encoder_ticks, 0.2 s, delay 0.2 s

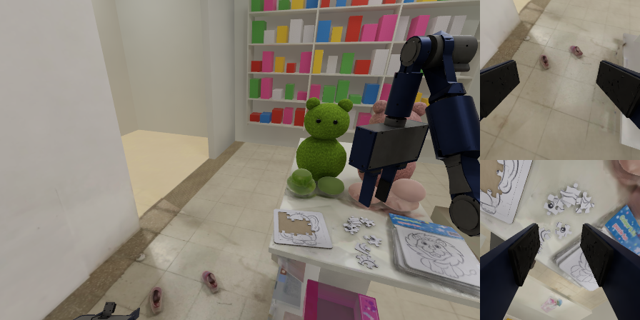R joints -6 85 86 -58 7 141 -21, 555 -308 111, 0 0 -100, 37 -93 0, 43. L joints -78 -88 105 -102 18 44 -22, 579 379 -350, 75 -1 -66, -1 -100 0, 86. Torso joints 461. Base. Camera 107 2 404, 91 0 -41, 0 -100 0
1981,3017,3029,1393,2126,3656,1814,43,1158,1046,3248,889,2249,2546,1795,86,461,0,0,2048

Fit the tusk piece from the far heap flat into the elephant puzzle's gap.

1981,2997,3010,1425,2159,3622,1697,43,1158,1046,3248,889,2249,2546,1795,86,461,0,0,2048
